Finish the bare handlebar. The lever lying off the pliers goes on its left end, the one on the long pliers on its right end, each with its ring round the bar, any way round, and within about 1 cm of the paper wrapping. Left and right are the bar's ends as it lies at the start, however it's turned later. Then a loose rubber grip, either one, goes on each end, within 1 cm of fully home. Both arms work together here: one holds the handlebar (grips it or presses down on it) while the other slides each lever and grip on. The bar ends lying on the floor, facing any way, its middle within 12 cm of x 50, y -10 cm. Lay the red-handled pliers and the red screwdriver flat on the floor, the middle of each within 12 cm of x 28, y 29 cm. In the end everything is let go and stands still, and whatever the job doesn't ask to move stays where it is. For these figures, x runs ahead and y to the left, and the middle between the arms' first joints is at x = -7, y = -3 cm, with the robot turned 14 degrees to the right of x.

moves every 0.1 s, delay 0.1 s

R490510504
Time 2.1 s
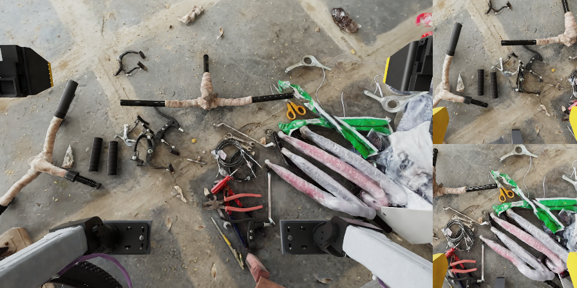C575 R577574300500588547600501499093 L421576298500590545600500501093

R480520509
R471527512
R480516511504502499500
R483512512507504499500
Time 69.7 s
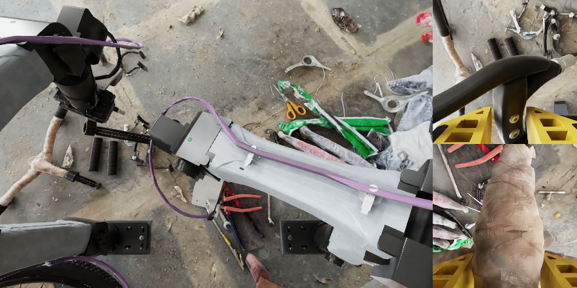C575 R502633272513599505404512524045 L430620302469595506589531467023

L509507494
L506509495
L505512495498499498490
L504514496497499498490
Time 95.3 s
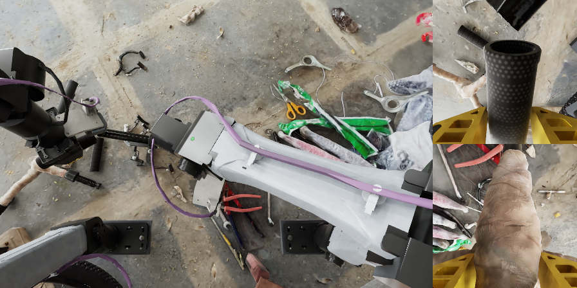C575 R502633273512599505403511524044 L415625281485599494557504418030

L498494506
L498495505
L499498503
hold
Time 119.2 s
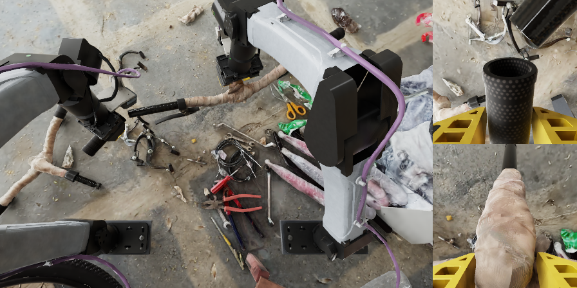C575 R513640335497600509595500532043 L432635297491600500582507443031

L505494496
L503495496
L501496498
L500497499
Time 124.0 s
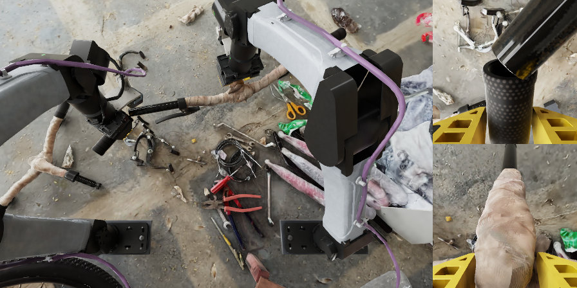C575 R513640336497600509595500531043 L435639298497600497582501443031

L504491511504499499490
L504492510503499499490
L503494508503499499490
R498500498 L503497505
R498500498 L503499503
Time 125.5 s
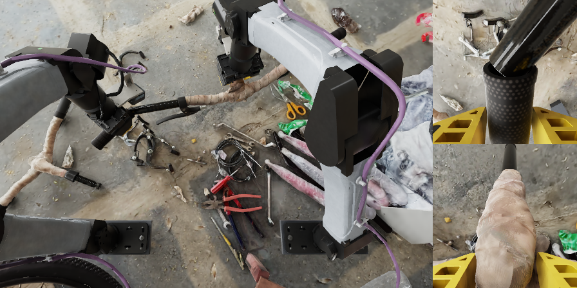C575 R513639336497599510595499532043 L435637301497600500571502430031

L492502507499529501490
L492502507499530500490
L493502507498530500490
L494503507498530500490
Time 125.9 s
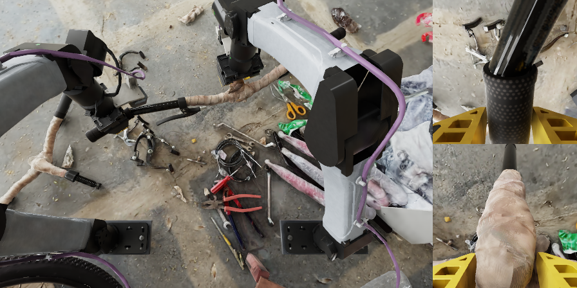C575 R513639336497599510595499532043 L434637304497600500551502414031

L495503507498530500490
L494503507498529500490
L496503503498521500490
L497503500498514500490
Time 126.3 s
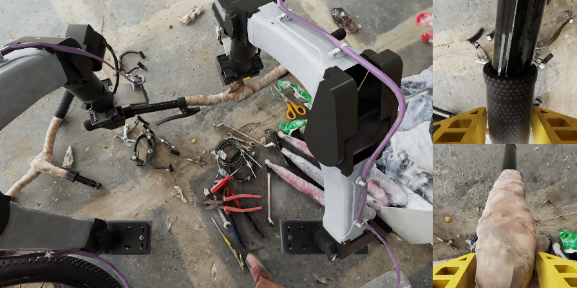C575 R513639336497600510595500532043 L434637307498600501531502405031

L499504496498508500490
L498504496498504501490
R501500501 L500504495498503501490
L503504495498503500490
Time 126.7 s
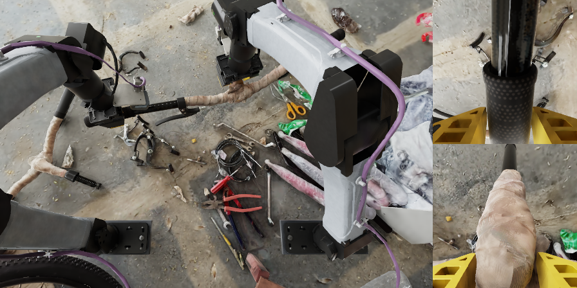C575 R512639336497600509595500532043 L435637307498600501526502404031

R501500501 L505505495498503500490
R502500502 L505505494
R502500502 L501505494
R501499502 L500505494
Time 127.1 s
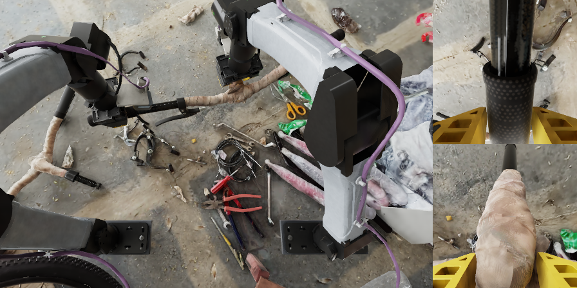C575 R512640335497600509595500532043 L437637307499600502525502403031

R501500502 L499505494
R501500502 L499505494
R501500502 L499505494
R501500502 L499505494
R501500502 L499505494
R501500502 L499505494
R501500502 L499504494
L499504494
L499504494
L498504494
L498503495
L497503495
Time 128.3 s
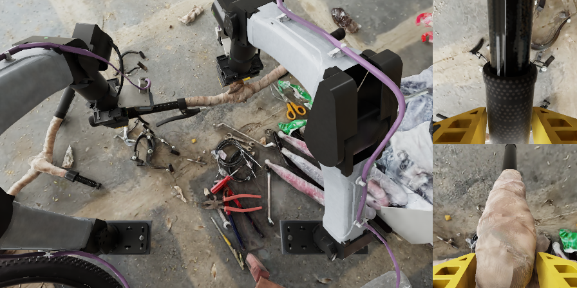C575 R513640335498600509594499533043 L437637307499600502524502403031

L497502496
L497502496
L497501496
L497501497
L497500497
L498500497
L498500498
L499500498
L499500498
L499500498
L498500498
L503500501500500501508
L508499505
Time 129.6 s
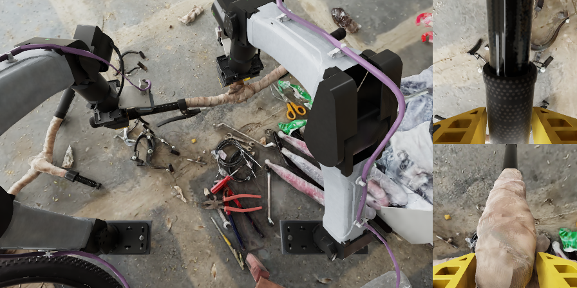C575 R513640335498600509594499533043 L438638306499600501524501403031

L515500507
L522498509
R498500501 L531496512
R497499501 L537493515503499497508
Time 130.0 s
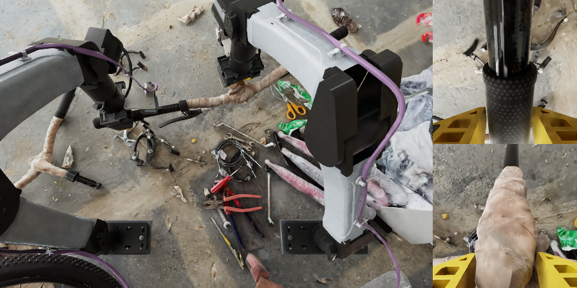C575 R513640335499600508594498533043 L441640306496600498522499403032

R497499501 L540493516503498496500
R497499502 L541493516503497496500
R498499502 L532492513503497495500
R498499502 L531492513503497495500
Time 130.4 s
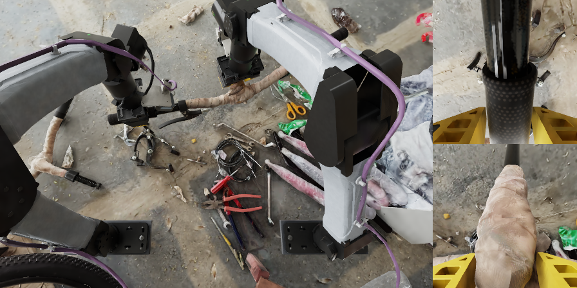C575 R513640335498600508595499532043 L450640309494600498522500402032

R498499502 L530492512503497494500
R498499502 L533493513503498494500
R499499502 L528493511503498494500
L526492510503498494500
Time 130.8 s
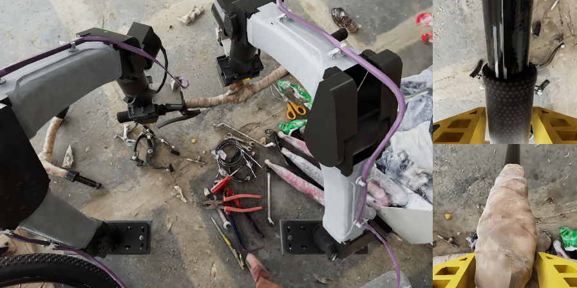C575 R513640335497600508595500532043 L455641311493600498522500402032

L524492510502498494500
L525492510502498494500
L525492510503498494500
L524492509503498494500
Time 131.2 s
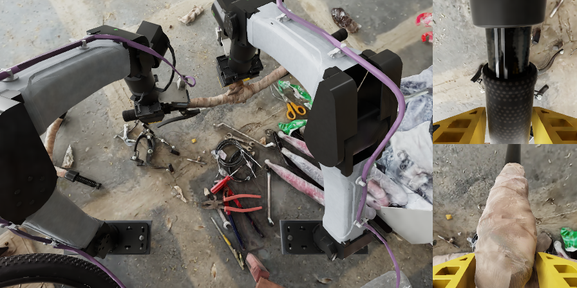C575 R513640335497600508595500532043 L458641311493600498523500403032

L524492509503498494500
L524492509503498494500
L520492509502498494500
L518492508502499493500
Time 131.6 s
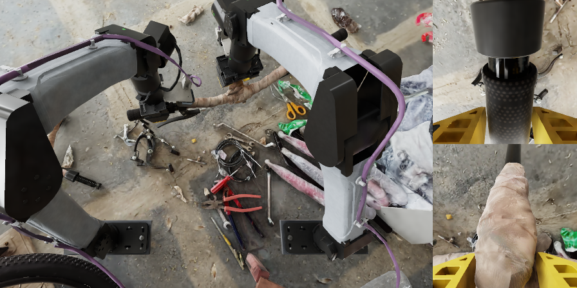C575 R513640335497600508595500533043 L460641312493600498523500403032

L517492508503499493500
L517491508503499493500
L517492508503499493500
L517492508503499493500
L517492508503499493500
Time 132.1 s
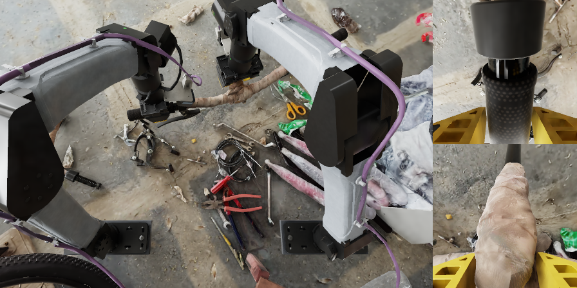C575 R513639335497600509595500533043 L460640312493600498523500403032

L516493507503499493500
R500502499 L514495505502499494500
R498502497 L513496504502499495500
R498502498 L512496505502500495500
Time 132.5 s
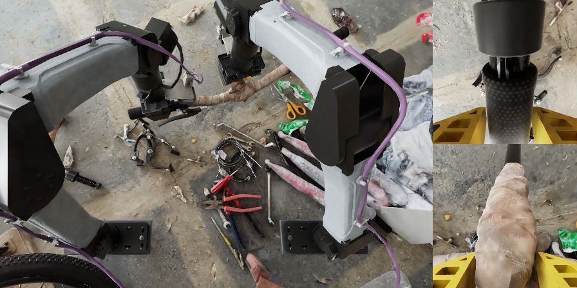C575 R514639336497600509594500533043 L461640312494600498524500403032

R497502498 L511496505503500495500
R497502498 L511496506503500495500
R497502498 L511496506503500495500
R497502498 L511496506503500495523
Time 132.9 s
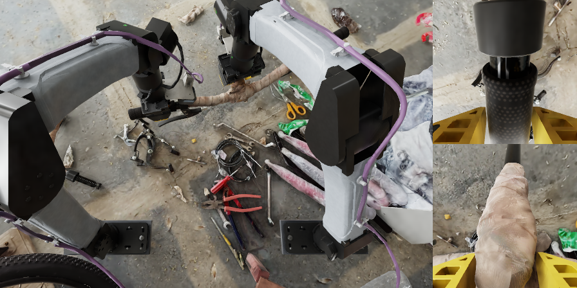C575 R514639336497600508594500533043 L461640312494600498524500403032

R497502498 L511496506503500495523
R497502498 L506483505503500497513
R499502497 L494470504
R501502497 L489465502502499503500
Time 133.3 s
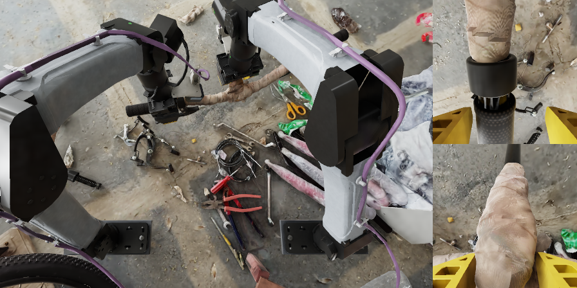C575 R512639336496599510595501531043 L468637314503600500523499403054

R503502497 L493469489501500505500
R504503497 L498477475500501506500
R504502497 L505489464499502506500
R504503497 L508500461500502506500
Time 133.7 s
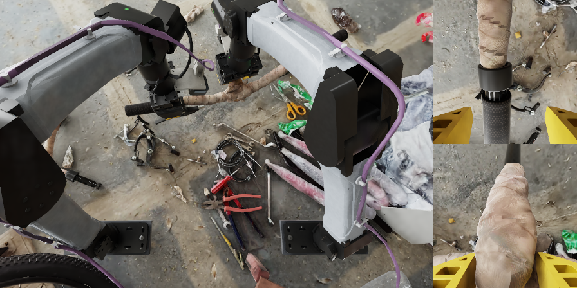C575 R512639336496599510595501531043 L475629309505600501520500402054

R503503497 L506511460499500507500
R502508500502495502490 L506517465500499506500
R501514503505492505490 L509518472503499505500
R499517505508489508490 L510516475505499504500
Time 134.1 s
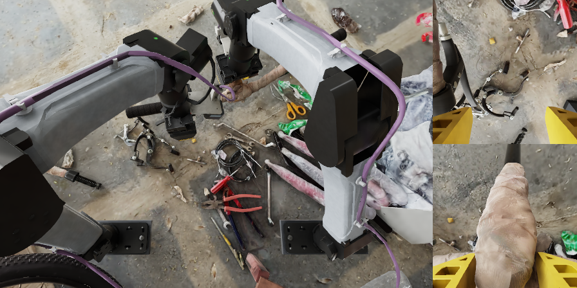C575 R513644334496599510593501536043 L482636295501600495517495402054

R495512511511488511490 L511516477506499503500
R492504520515488514490 L511518479507499502500
R489498526518489517490 L511519480507499502500
R487496529520488518490 L511520480506499502500
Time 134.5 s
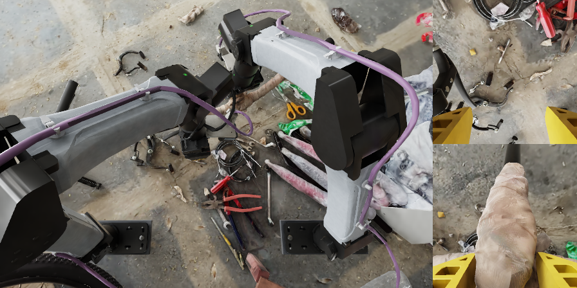C575 R514652333489599512589505544043 L489641286501600495515495401054

R485496529520488518490 L512521481506499502500
R484498528519487518490 L512523482506499502500
R482499528519487518490 L511527481506499502500
R481498528520486519490 L510531481505499503500
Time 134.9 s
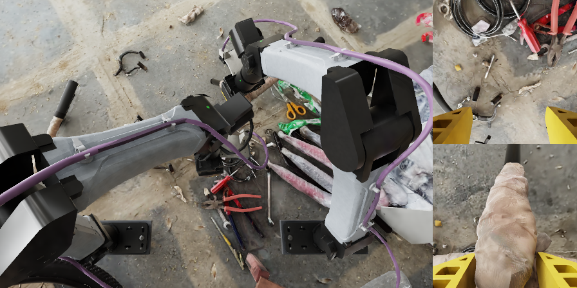C575 R514657336478596519584509554043 L498646277503600497512497401054

R481497529520486520490 L509535481504499504500
R480497531521486521490 L509537481504499505500
R479498532521486522490 L509537481504499505500
R478500532522485522490 L510535481504499504500
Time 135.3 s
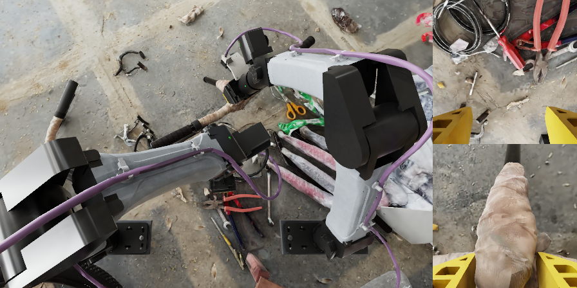C575 R514661338466591525577512563043 L506654267503600497509496401054

R477504531521485522490 L509535482505499504509
R476510528520484522490 L509535483505499503509
R477514525519484522490 L508533486505499503500
R479513519516486519490 L503526494505498503500
